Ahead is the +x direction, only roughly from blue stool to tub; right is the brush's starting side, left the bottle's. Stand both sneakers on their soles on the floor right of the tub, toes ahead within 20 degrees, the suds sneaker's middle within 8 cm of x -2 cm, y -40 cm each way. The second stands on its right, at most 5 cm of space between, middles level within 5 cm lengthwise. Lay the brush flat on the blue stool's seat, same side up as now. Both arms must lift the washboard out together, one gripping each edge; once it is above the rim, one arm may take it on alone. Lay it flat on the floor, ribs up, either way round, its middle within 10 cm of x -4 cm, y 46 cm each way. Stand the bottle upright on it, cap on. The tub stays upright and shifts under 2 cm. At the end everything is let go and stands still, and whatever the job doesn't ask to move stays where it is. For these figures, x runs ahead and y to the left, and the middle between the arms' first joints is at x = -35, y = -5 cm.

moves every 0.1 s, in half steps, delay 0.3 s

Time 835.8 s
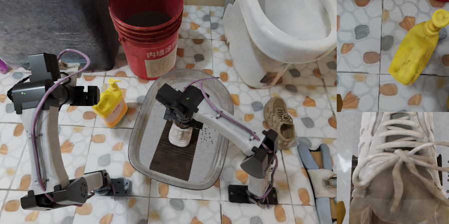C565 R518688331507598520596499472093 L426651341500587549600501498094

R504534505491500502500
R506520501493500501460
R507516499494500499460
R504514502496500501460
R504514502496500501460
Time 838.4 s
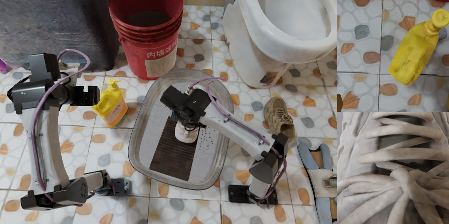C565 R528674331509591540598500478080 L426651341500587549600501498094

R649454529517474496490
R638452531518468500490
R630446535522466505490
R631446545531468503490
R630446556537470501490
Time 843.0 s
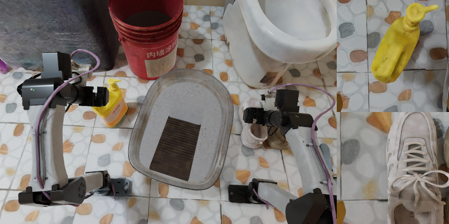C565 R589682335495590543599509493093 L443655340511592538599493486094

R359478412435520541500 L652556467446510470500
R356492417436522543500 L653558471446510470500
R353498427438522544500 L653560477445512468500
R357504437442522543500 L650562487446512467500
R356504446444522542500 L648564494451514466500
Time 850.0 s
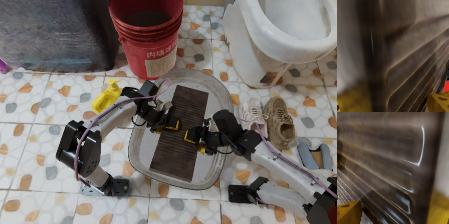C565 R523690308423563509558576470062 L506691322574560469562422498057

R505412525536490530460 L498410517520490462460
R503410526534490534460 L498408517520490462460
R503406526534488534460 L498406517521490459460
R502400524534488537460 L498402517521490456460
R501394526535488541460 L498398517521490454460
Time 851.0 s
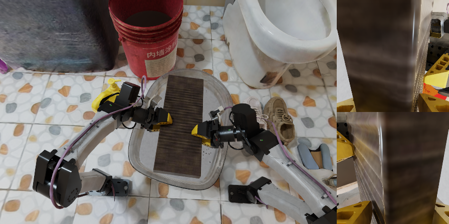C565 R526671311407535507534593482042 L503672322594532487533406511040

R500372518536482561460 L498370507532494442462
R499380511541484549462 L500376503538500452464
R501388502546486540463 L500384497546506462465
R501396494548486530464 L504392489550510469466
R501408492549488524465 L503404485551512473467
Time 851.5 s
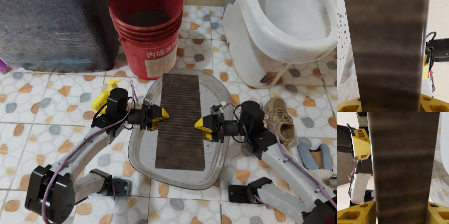C565 R526666316401515505513596476036 L502667325599514500514404524034

R500418487548488520466 L503414482549512477467
R500424487547488518466 L502420480549512480490
R498428486545488517490 L502424480547512482490
R498430486545488517490 L502426480547512482490
R500434487543490514490 L502430480546512483490
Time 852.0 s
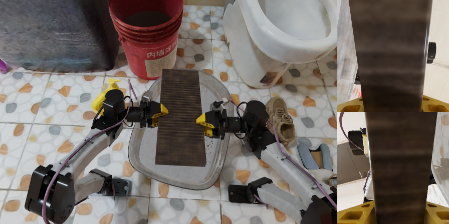C565 R526661317401509506507597478034 L502663326600509501508403522033

R499442490537492513490 L502438483540512485490
R499450493532494510490 L503448487534510487490
R500464497525498508490 L504462489528508490490
R500476500515502506490 L502474493520506493490
R499488506507504502490 L502488496513504497490
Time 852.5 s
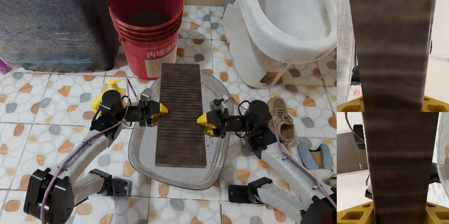C565 R526656315400503501503600491033 L502657325600504500504401511032

R499498508500506500490
R499502511497506500490
R499502511494506499490 L500504500
R499502511494506499490 L500504500
R507550528471518490540 L497490513503492497490
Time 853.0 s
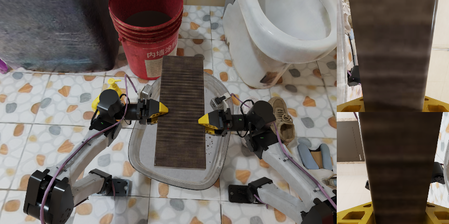C565 R526652314400501499501600500032 L502653324600501497501400502032

R517596546446528482540 L493474526506482495490
R516598547445530481540 L493464526510482494490
R512612542438528479511 L490450535521476491490
R529616535435532478505 L466456547516464497490
R550620531432540478500 L443464553509454505490
R567620525435546478500 L405458558505440512490
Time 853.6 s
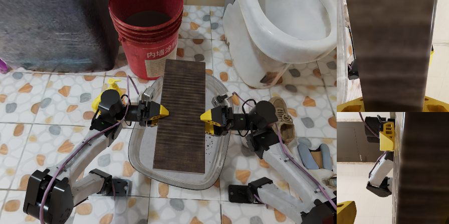C565 R527651315400500502500600502079 L502654322600502492502400503032

R574620517435548478500 L379450564506428516490
R576618513438548479500 L363434570510422518490
R576620510438548476500 L359430571513422518490
R575616505441548473500 L353432573513422518490
R573612504441548473500 L350438573511424517490
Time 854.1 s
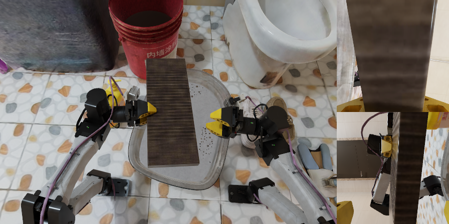C565 R537650315402502519502600500079 L487652327598509516508401508032

R572592508447548474500 L343440574510424518490
R573576509452546477500 L340438573510426518490
R561558514463540484500 L339442569511434517490
R552548519468534490500 L336450566511442517490
R534564519461526496500 L335464552512450514490
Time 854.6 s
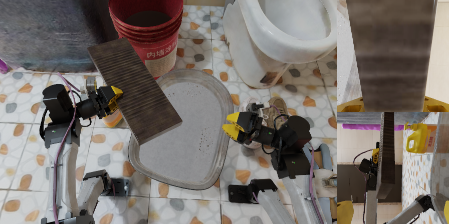C565 R550646313410508543511599505079 L458642340579517559513401511032

R524578522455520499500 L334472542510458512490
R519594523449518501500 L337478529510466509490
R518598524446516504500 L342476520511474507490
R518596524446516504500 L347474510514482504490
R518596524446516504500 L354470502515488503490
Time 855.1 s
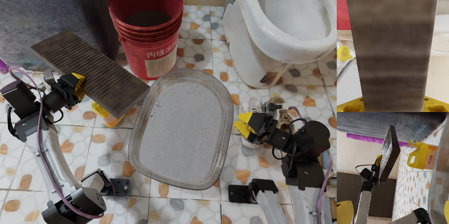C565 R554640312414507551516598514079 L421642351551523583514403518032

R514592523449516504500 L354470499520492502490
R510580515453512503500 L353470498521492503490
R507556505464508504500 L362488497524494506490
R502534496476502502500 L371504498526496509490
R499524493483500501500 L405536496527500511490
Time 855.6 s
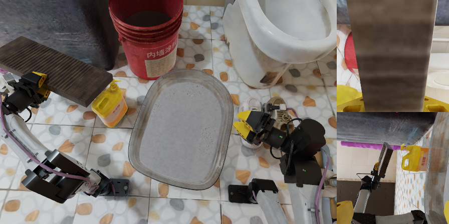C565 R556648316417513555516599500079 L390646355537525590513403522032

R499516493488500502500 L431554498529504513490
R499508496493498501500 L465574495529506513490
R499502496 L485592494526510509490
L496604493522510505490
R499494498 L501608492523510502490
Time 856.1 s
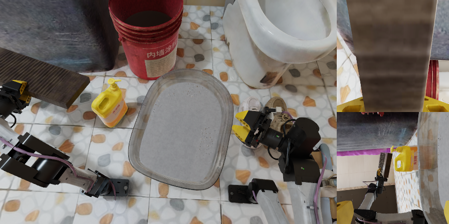C565 R556652316418518555515598489079 L369663356527524593516403521032

R499492498 L505602491520510502490
R499492498506498501500 L507596489519510497490
R497492497 L507568489517508496490
R499492498 L509550490517508496490
R499492498 L511528488517508496490
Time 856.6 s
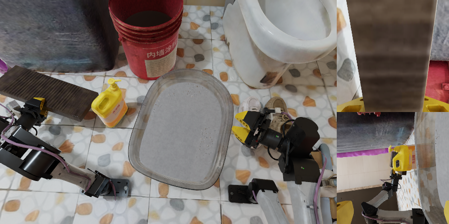C565 R557653316418519554514598487079 L370695356528525593512403522032

R497492500 L509518490519508497490
R499494498 L514524486512508493490
L520534483507506486490
L528552474481500477514
L533566467456492472511
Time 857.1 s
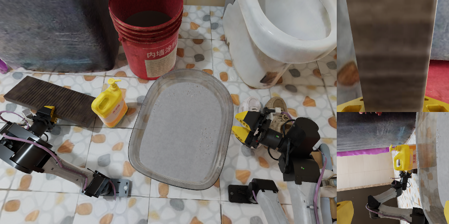C565 R556652315418518554514598489079 L372710355528525593512403522032

L530564464435490476519
L528568459417484475508
R501504502 L524556460415484482514
R501504502 L519546458416484487509
L517544455416482490514
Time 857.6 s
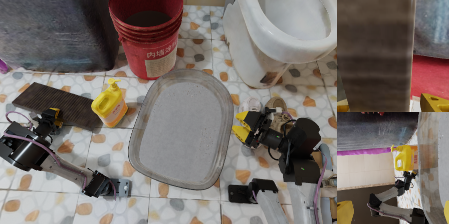C565 R556652315418517555514598490079 L374717354529538588511407536051

L513544450415480492509
L513542450418482495513
L510538450422482497508
L514542436428484495509
L516548422433486491505
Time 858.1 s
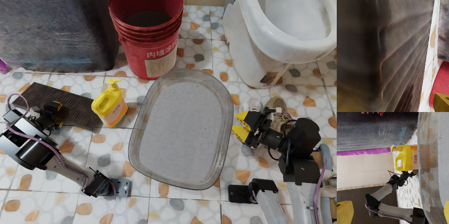C565 R556652315418518554514598490079 L374718357524565572519424563073

L517554395436486486506
L520558374438488482500
L519538367448488478500
L516518359454486476500
L508468379462484480500
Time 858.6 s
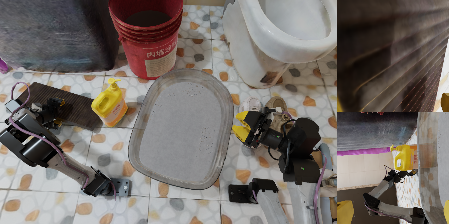C565 R556652315418518554514598490079 L375719356521578559526437573085

L511418413473488483500
L504412445480490491500
L499436459482488494500
L513498447472486482500
L524544435464484473500
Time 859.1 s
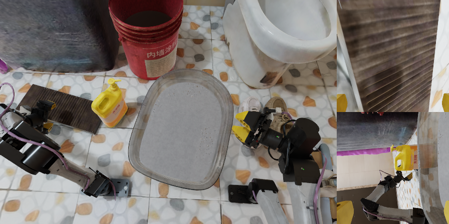C565 R556652315418518554514598490079 L368699351514576564534436569086

L531568428457482468500
L531572428456480466500
L528572427457480468500
L526572429457480468500
L526568431459480469500
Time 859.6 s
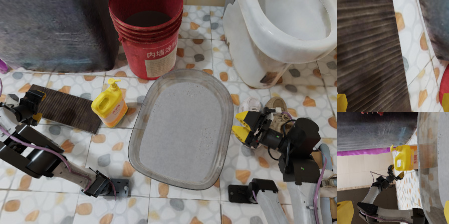C565 R556652315418518554514598489079 L367692352512573567538434565086

L524564438463482474500
L523552452469488479500
L520538465476494484500
L515522477484496490500
L511510485491498495500
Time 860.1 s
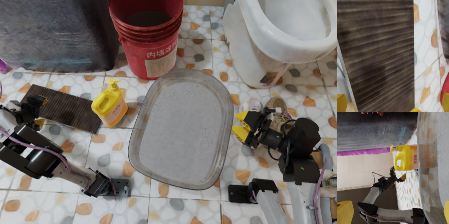C565 R556652315418518554514598489079 L369698346515579560527439574086

L506502492
L503498497
L501494502
L500494503
L500494503
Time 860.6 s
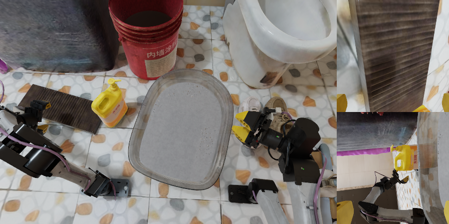C565 R556652315418518554514598489079 L370702343517583554523444579086

L500494503
L500494503
L500494503
L500494503
L500494503
L500494503
L501496502
L501496502
L516480500505514506500
L531464497509524514500
L560436494515544524500
L582418492518560531500
L597408492519572536500
L604408491521578537500
